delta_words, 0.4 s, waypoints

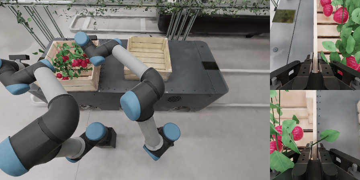R -294 644 715, -3 84 53, 100 -1 7, 8. L -651 635 518, -3 83 56, 100 -1 6, 8. Camera 832, 2 86 51, 100 -2 0

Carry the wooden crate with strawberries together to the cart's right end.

R right 15 up 40 tipaway 1 cw 1 close 8 L right 12 up 39 away 4 tipaway 1 cw 1 tipleft 1 close 8
